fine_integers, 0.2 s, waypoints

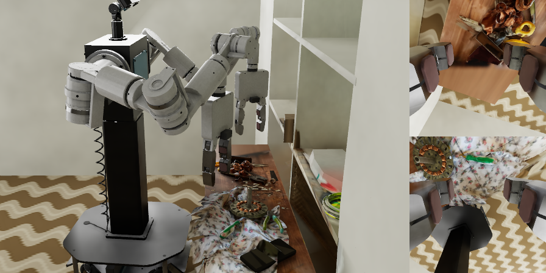R 409 -332 219, -1 -1 -100, -42 -91 1, 101. L 514 306 164, 0 -1 -100, -87 -49 0, 101. Camera 514 -1776 889, -10 93 -34, 99 10 0
40893,-33216,21866,30603,-6748,-63,10100,51430,30566,16443,27063,-15869,81,10098

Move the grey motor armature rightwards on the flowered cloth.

40512,-33784,22174,30660,-6745,63,10085,51311,30431,16330,27066,-15863,30,10049
